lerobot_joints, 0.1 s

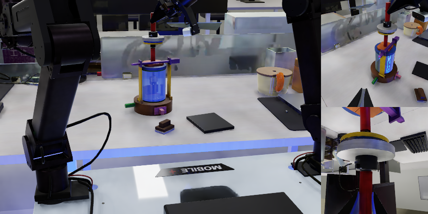R joints 31 106 111 -43 -18 166, 417 16 276, 44 66 -61, -82 58 3, 14. L joints 21 51 43 -17 66 26, 287 240 250, 66 -72 -22, -74 -67 1, 0. Camera -726 238 437, 92 -19 -35, -20 -98 1
{"right_j1.pos": 31.3, "right_j2.pos": 105.5, "right_j3.pos": 111.0, "right_j4.pos": -43.4, "right_j5.pos": -18.2, "right_j6.pos": 166.0, "right_grip.pos": 16, "left_j1.pos": 21.0, "left_j2.pos": 51.2, "left_j3.pos": 42.5, "left_j4.pos": -16.6, "left_j5.pos": 65.8, "left_j6.pos": 26.2, "left_grip.pos": 0}

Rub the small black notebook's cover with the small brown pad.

{"right_j1.pos": 31.4, "right_j2.pos": 105.4, "right_j3.pos": 111.3, "right_j4.pos": -42.9, "right_j5.pos": -17.0, "right_j6.pos": 165.9, "right_grip.pos": 0, "left_j1.pos": 21.0, "left_j2.pos": 51.2, "left_j3.pos": 42.5, "left_j4.pos": -16.6, "left_j5.pos": 65.8, "left_j6.pos": 26.2, "left_grip.pos": 0}
